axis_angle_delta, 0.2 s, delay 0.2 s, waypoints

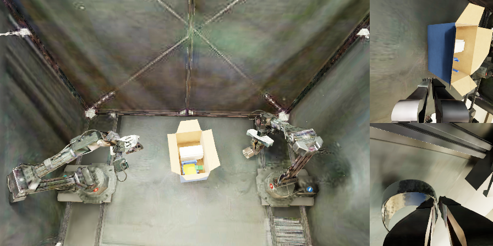R 180 -377 53, -61 4 -79, -69 -52 50, 3. L 112 213 272, 9 -56 -82, 13 -81 57, 0. Camera -234 23 1239, 44 -1 -90, 2 -100 1

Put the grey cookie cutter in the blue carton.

right position: -2.0 2.0 3.0; rotation: -0.57 -0.62 0.55 17.2; gripper: 0.0
left position: 0.0 -0.1 0.0; rotation: -0.59 0.31 -0.75 0.1
